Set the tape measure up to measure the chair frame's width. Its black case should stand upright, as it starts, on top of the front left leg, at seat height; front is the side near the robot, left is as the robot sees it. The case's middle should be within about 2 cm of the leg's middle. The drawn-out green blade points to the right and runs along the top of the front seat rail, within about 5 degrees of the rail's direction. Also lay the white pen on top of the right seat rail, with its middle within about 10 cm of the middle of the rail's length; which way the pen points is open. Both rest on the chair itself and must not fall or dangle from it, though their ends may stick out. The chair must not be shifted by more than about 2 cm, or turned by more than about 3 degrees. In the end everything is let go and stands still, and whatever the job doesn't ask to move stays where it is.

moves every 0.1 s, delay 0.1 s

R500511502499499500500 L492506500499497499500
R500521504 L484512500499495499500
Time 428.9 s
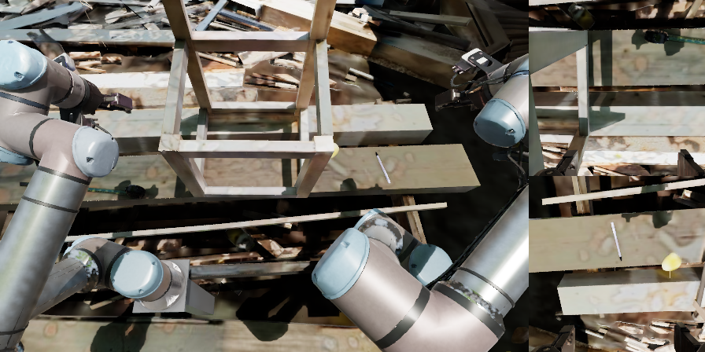C561 R621655386500589546400499503088 L397651385500588547400500499088

R500544508496497500492 L467525499497489498500
R500564512495496500492 L453537499496485497500
R500583515493495500486 L440551498495479496500
R499597518492495500486 L432562497494474495500
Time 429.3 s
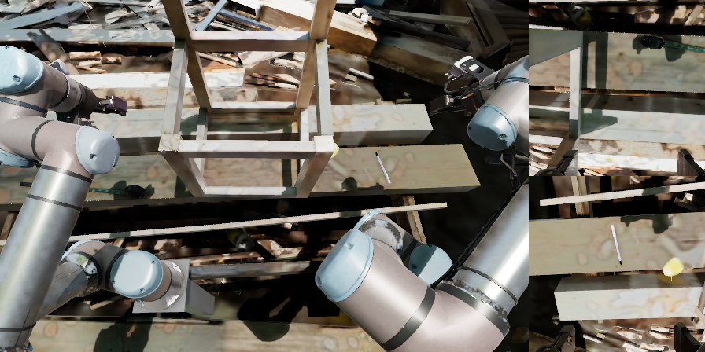C561 R621668389499591542400499500081 L386659384496590544401503487088

R499605519491494500486 L430573496493469494500
R498610520491494500487 L431580495492466493500
R498612520491493500485 L436588494491463492495
R498613520491493500487 L442593494490461491495
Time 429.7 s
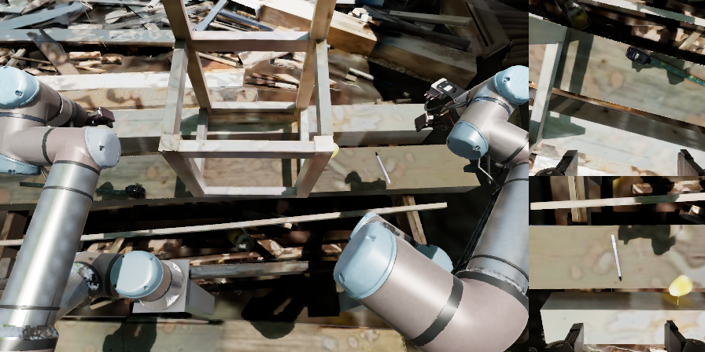C561 R621694394497593536400499495068 L370677383491593537408506461088

R498614519491493500485 L451598493490459491491
R498614519491493500487 L459601493489457491491
R498614519490494500486 L469604493489456491492
R498614519490494500487 L476607493489454491492
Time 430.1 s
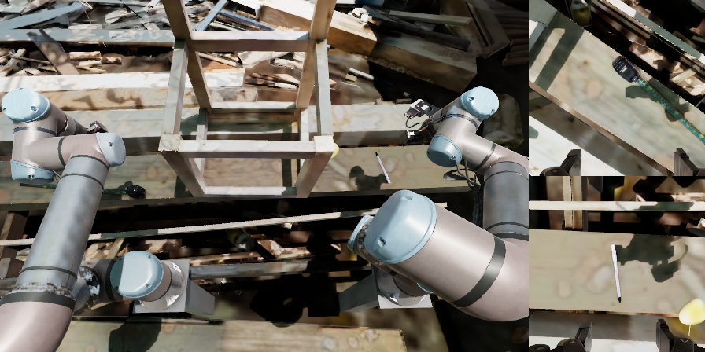C561 R621721399496596528401499489054 L360701381488596524428508431079

R498614519490494500486 L483608492488454491491
R497614519491493500487 L488609492488453490491
R497610518491493500486 L492605492489455491491
R498607517492493500487 L494601493489457491491
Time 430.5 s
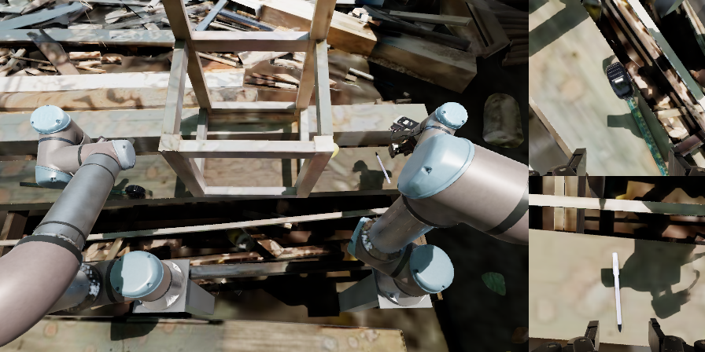C561 R620745404495598521401498485042 L357724380489599512456506410071

R498590514493495500490 L496585494491464493494
R499575512494496499492 L497570494493470494495
R499551508496497499500 L498548496495480496500
R499532505497498499500 L499530497497487498500
